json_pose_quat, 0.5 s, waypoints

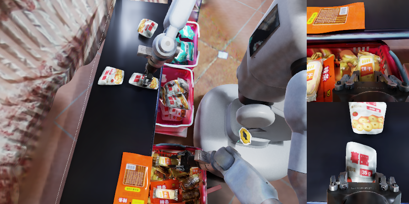R 491 -53 35, 30 1 -95, 4 -100 1, 63. L 314 305 -56, 71 0 -71, 0 -100 0, 33. Camera 349 530 1002, 7 -44 -90, -99 -16 0
{"right": {"position": [0.491, -0.053, 0.035], "rotation": [0.001, 0.988, 0.023, 0.152], "gripper": 0.063}, "left": {"position": [0.314, 0.305, -0.056], "rotation": [0.001, -0.924, 0.003, -0.382], "gripper": 0.033}}

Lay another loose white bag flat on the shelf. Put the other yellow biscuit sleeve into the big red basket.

{"right": {"position": [0.492, -0.054, 0.023], "rotation": [0.001, 0.988, 0.022, 0.151], "gripper": 0.058}, "left": {"position": [0.316, 0.305, -0.076], "rotation": [0.001, -0.924, 0.001, -0.383], "gripper": 0.026}}
